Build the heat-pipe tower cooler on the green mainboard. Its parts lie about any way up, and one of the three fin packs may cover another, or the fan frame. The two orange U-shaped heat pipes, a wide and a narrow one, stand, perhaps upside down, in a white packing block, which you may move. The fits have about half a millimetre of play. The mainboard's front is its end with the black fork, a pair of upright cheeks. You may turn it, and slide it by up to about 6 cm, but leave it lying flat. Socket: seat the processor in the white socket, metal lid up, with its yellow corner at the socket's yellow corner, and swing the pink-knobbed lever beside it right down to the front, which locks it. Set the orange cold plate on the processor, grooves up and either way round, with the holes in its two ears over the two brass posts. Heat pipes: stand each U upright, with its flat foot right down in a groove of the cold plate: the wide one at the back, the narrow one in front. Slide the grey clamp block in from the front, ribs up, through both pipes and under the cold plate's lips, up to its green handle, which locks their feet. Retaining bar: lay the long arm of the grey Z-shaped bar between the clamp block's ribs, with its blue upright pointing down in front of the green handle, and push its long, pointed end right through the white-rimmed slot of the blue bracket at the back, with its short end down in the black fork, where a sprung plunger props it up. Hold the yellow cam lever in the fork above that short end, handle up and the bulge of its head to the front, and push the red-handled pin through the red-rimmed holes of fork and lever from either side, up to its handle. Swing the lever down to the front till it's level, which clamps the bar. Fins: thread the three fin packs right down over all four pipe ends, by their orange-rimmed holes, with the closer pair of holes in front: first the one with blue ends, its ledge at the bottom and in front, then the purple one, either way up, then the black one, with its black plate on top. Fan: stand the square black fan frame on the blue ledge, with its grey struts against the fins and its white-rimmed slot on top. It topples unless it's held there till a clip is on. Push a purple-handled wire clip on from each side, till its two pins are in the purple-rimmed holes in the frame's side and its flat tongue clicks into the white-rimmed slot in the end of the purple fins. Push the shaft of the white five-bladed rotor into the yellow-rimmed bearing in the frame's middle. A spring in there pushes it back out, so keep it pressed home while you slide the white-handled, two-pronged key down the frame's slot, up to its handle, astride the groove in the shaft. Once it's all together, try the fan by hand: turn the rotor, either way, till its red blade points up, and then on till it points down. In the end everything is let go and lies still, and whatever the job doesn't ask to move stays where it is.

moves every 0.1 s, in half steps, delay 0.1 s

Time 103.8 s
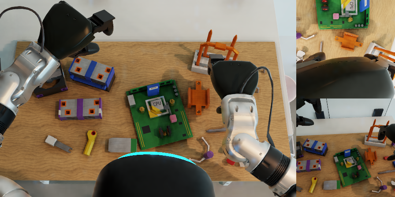C568 R533685333477597511483485597068e563658274 L475657349543582538564442551027e429641284

R513550510481524502500
R510544510486518501500
R506540511488514502500
R501538514490514503500
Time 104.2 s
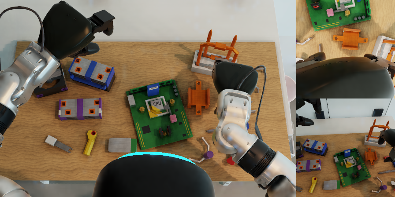C568 R534694335475597505497494600068e558661277 L475657349543582538564442551027e429641284

R504532512490512500500
R502528509493508501500
R501522504494506499500
R498518501
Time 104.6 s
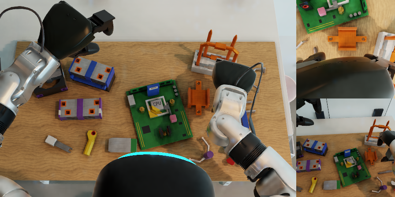C568 R535698337474597502504499600068e554662279 L475657349543582538564442551027e429641284

R494518499
R492518499
R493520498
R495518497
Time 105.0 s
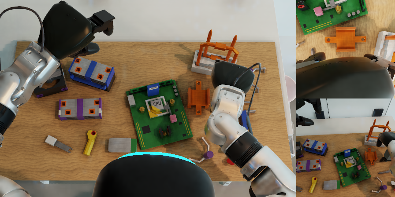C568 R535700338474596502505499600068e553662279 L475657349543582538564442551027e429641284

R496514495
R496508495
R495506494
R495506494
